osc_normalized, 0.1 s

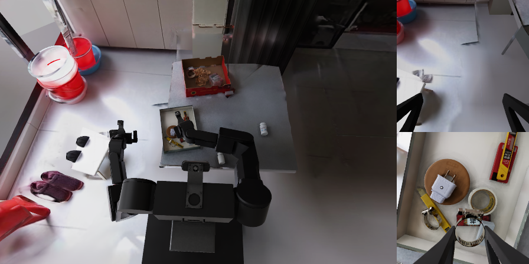R 449 91 90, 30 16 -94, 46 -89 -1, 34. L 432 408 100, 78 3 -62, 2 -100 -3, 99. Camera -160 -11 1255, 47 1 -88, 4 -100 1

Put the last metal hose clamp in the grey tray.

[-0.051, 0.077, -0.015, 0.010, 0.010, 0.001, 1.00, 0.000, 0.000, 0.000, 0.000, 0.000, 0.000, -0.98]
